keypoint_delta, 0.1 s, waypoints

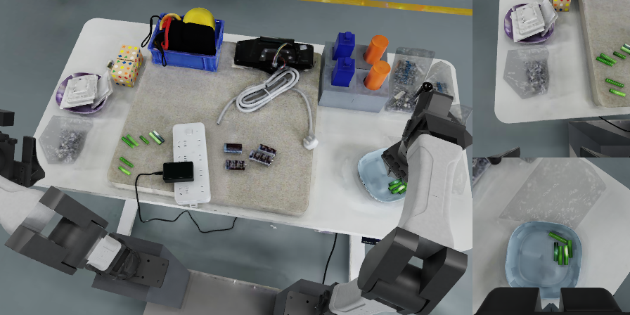R 360 760 311, 32 93 17, 46 0 -89, 0. L -456 700 290, 14 83 55, 97 -1 -23, 73. Camera 873, 0 91 42, 100 0 0

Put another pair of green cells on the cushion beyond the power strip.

R521518518502499501502499501 L500500500500501500500501499
